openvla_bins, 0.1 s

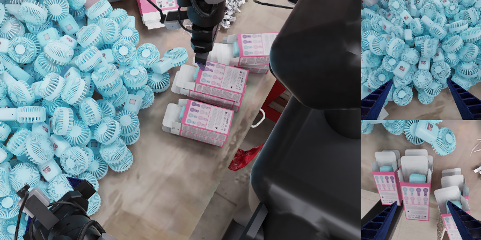R 72 -182 1019, 0 43 90, 27 -87 42, 96. L -292 171 839, -55 -35 76, 71 -67 21, 103. Camera 1113, 0 -32 -95

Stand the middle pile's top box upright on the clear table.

131 130 129 124 133 125 234 128 128 128 128 128 128 255
